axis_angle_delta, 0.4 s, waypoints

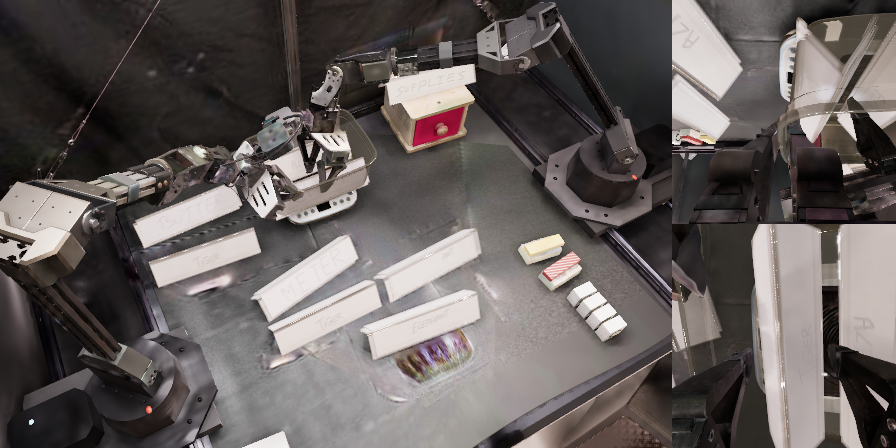R 247 43 73, -21 35 -91, 97 -4 -24, 63. L 202 106 119, -5 -71 -70, 100 -7 -1, 3. Camera -388 331 928, 50 -26 -82, -46 -89 0

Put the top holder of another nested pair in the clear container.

right position: 0.4 -0.2 2.5; rotation: -0.26 -0.44 -0.86 0.1; gripper: 6.4
left position: 0.0 0.0 0.0; rotation: 0.54 0.83 0.16 0.2; gripper: 0.0
